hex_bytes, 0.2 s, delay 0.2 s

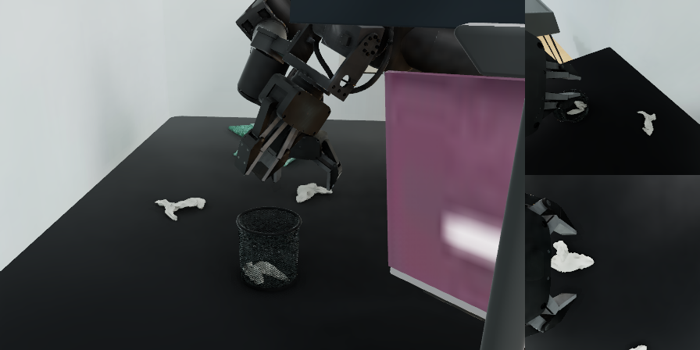R 82 386 970, 0 100 0, -92 0 39, 105. L -10 229 665, -55 83 -9, 62 48 61, 28. Camera 401, 0 34 94, 100 0 0

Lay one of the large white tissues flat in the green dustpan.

7F58058008057FB7FF0EA800800800800800800BA6
